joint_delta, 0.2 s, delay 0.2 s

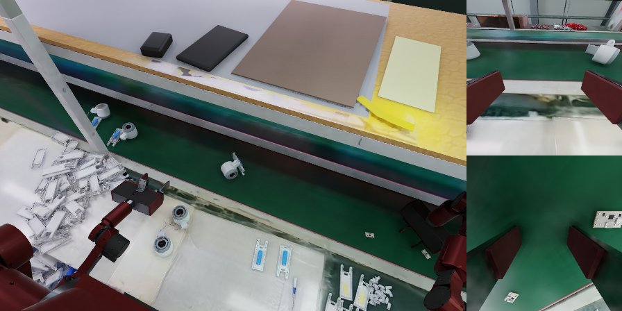R joints 162 -76 -71 -14 -15 84 27, 665 -507 3, 3 -2 -100, -72 -70 -1, 54. L joints -63 -92 105 -131 25 39 -18, 463 426 79, 93 1 -37, 2 -100 2, 92. Camera 84 -66 952, 56 25 -79, 40 -91 0

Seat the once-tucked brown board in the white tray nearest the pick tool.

R484499497437504546483501
